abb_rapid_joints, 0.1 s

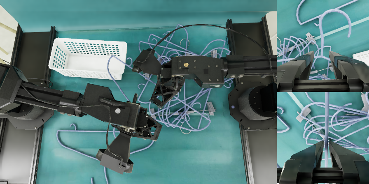R joints -2 6 5 0 79 33, 20 -86 184, 0 -1 -100, 81 -58 0, 3. L joints -12 19 -22 0 94 100, -96 26 234, 1 1 -100, 38 92 1, 24. Camera -144 5 799, 26 1 -97, 0 -100 -1
T_ROB_R: MoveAbsJ [-2.3,6.2,5.3,-0.3,78.7,32.6], vmax, fine, tool0;
T_ROB_R: g_MoveTo 2.9;
T_ROB_L: MoveAbsJ [-12.3,19.0,-21.8,0.3,93.5,99.8], vmax, fine, tool0;
T_ROB_L: g_MoveTo 23.5;

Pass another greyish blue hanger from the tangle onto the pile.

T_ROB_R: MoveAbsJ [-2.3,5.9,5.3,-0.4,78.7,32.6], vmax, fine, tool0;
T_ROB_R: g_MoveTo 0.0;
T_ROB_L: MoveAbsJ [-11.8,19.2,-22.3,0.2,93.5,100.0], vmax, fine, tool0;
T_ROB_L: g_MoveTo 24.1;
